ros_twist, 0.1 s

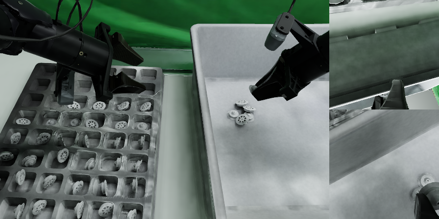R 426 -143 122, 16 56 -82, 89 -43 -12, 20. L 433 90 148, 28 -71 -64, 95 13 28, 53. Camera 29 33 509, 66 1 -75, 2 -100 1

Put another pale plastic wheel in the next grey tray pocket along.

right_twist: {linear: {x: -0.025, y: 0.028, z: 0.035}, angular: {x: 0.43, y: 0.29, z: -0.47}}
right_gripper: {position: 0.005}
left_twist: {linear: {x: -0.025, y: -0.103, z: 0.033}, angular: {x: -0.24, y: -0.18, z: -0.18}}
left_gripper: {position: 0.054}
